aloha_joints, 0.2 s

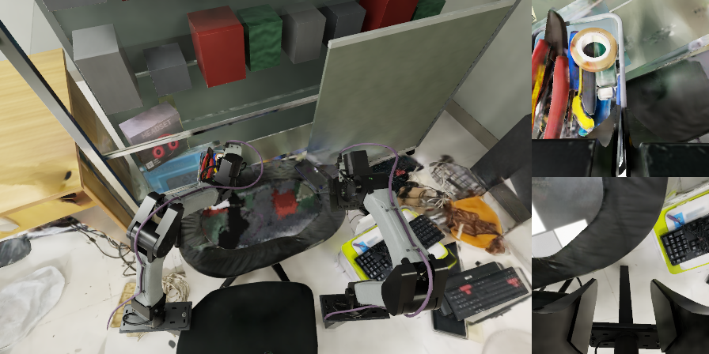R joints 5 76 68 -58 1 2, 274 -287 558, 40 2 -92, 5 -100 0, 56. L joints -32 117 76 6 -30 -6, 488 97 476, 87 4 -50, -7 -98 -20, 3. Camera -150 -11 1383, 56 -4 -83, -5 -100 1
[-0.563, 2.049, 1.330, 0.103, -0.518, -0.108, 0.03, 0.088, 1.333, 1.192, -1.015, 0.018, 0.039, 0.64]

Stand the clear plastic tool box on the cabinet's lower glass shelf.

[-0.563, 2.043, 1.334, 0.109, -0.524, -0.108, 0.00, 0.088, 1.333, 1.192, -1.015, 0.018, 0.039, 0.63]
